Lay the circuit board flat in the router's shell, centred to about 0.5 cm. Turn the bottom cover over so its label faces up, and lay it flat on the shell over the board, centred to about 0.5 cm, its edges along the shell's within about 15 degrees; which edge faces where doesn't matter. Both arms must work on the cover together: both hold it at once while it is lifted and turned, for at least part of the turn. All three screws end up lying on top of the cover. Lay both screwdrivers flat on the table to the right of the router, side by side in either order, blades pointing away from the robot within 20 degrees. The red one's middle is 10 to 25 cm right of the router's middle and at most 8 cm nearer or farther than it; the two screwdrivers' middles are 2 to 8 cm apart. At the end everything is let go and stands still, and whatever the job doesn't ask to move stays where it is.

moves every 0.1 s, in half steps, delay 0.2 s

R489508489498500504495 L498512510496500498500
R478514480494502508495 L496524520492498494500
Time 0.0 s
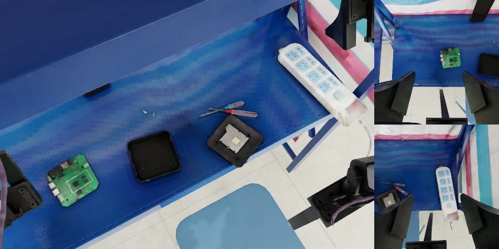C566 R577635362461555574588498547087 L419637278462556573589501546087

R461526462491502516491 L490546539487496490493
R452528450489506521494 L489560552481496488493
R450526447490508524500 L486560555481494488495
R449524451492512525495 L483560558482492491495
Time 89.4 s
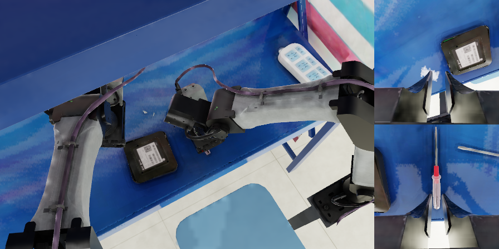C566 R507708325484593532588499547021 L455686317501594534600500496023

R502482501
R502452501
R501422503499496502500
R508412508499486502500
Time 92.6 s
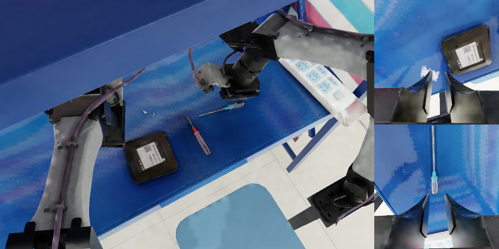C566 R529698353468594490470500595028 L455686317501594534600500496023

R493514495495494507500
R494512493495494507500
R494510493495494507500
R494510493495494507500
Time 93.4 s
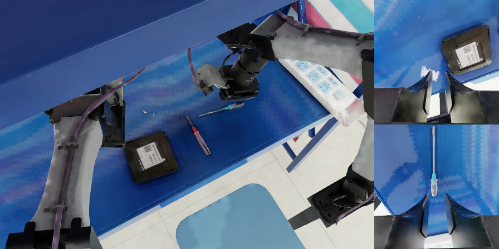C566 R528700353467594489468500595028 L455686317501594534600500496023

R503508493
R502506494
R502504496
hold
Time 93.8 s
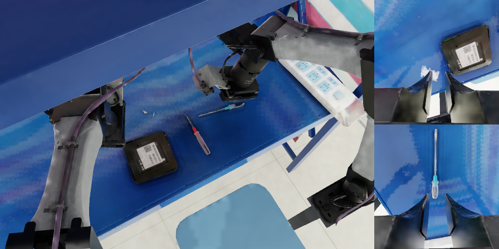C566 R528701352466593486467502594028 L455686317501594534600500496023

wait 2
R500508500
R499518497500504500500
R499526497
R499528497500506500500
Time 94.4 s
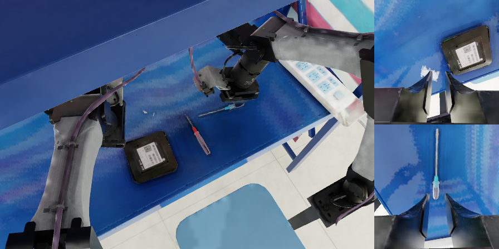C566 R528702352466593486467502594028 L455686317501594534600500496023

R496522500500508500500
R495516502500508500500
R495514502500508500500
R497516501500506500500
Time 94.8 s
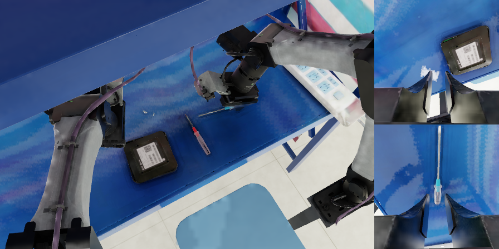C566 R528706351466593486468502595028 L455686317501594534600500496023

R500514500
R500512500
R497510501
R497508501
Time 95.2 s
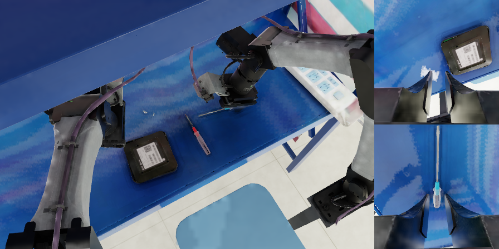C566 R528708351466593486468502595028 L455686317501594534600500496023

R497508501
R497508501
R497508501
R499508502
R499508502
R497508501
R497508501
R497508501
R499508502
R497508501500504500471
R497508501500504500471
R501508498499504497486
R505508493497504497490
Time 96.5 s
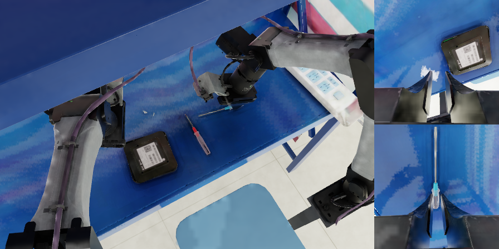C566 R527708352465593488469501595010 L455686317501594534600500496023

R505508493497504497490
R507508494497504497490
R507508494
R505508493
R505500493
R507494494
